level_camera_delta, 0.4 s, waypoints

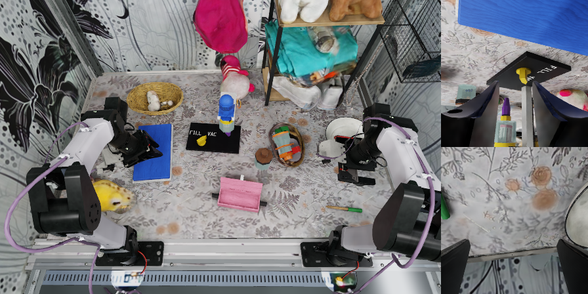R 396 753 348, -6 100 7, 13 -6 99, 90. L -239 750 424, 25 96 11, -44 1 90, 34. Camera 852, -3 86 50, 100 3 0

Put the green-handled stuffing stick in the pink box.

R490502406493498494501 L500500500500500500501
